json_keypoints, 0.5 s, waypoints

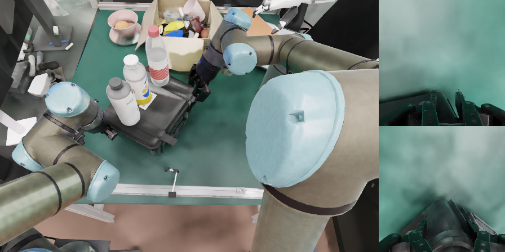R 557 1 89, -23 42 -88, -95 -28 12, 60. L 418 285 83, 27 10 -96, 55 80 24, 30. Camera 71 -8 771, 47 1 -88, 3 -100 0
{"right": {"points": [584.1, -49.4, 194.0, 594.6, 11.9, 83.8, 518.4, -10.2, 93.2]}, "left": {"points": [384.9, 272.3, 198.2, 431.6, 304.6, 89.5, 403.8, 264.4, 77.3]}}

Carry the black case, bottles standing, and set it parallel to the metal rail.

{"right": {"points": [556.1, -56.7, 199.4, 575.8, 3.6, 90.0, 497.4, -7.1, 99.0]}, "left": {"points": [408.7, 282.5, 202.1, 460.4, 305.1, 93.2, 426.8, 269.6, 81.5]}}
